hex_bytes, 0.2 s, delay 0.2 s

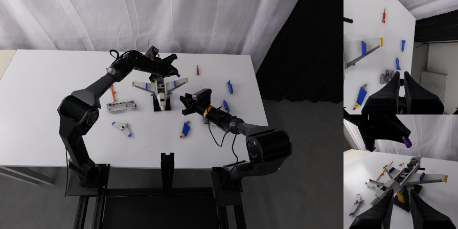R 76 722 499, -68 25 69, 73 24 64, 26. L 25 650 587, 72 61 33, 62 -78 8, 7. Camera 918, 2 87 49, 100 -2 0

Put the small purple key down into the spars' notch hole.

86A7E67F180B87E9C0BDE7B58B17E96A2726733FFF
